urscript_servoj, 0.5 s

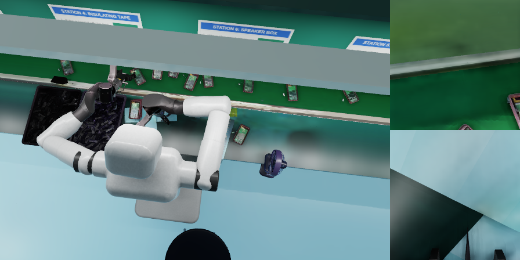R joints 85 8 -110 -95 7 44 66, 317 31 15, 7 -7 -100, 71 71 0, 56. L joints -29 59 43 -110 -87 33 41, 523 264 100, 76 -7 -65, -9 -100 0, 70. Camera -35 -198 1336, 23 4 -97, 14 -99 -1
servoj([1.4912, 0.1321, -1.9243, -1.6598, 0.1187, 0.7758, 1.1505]) # right
rq_move(52) # right
servoj([-0.5015, 1.0290, 0.7464, -1.9269, -1.5099, 0.5823, 0.7139]) # left
rq_move(4) # left

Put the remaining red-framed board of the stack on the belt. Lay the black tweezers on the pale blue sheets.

servoj([1.6763, 0.2103, -1.9181, -1.7986, 0.2429, 0.7859, 1.1764]) # right
rq_move(0) # right
rq_move(0) # left
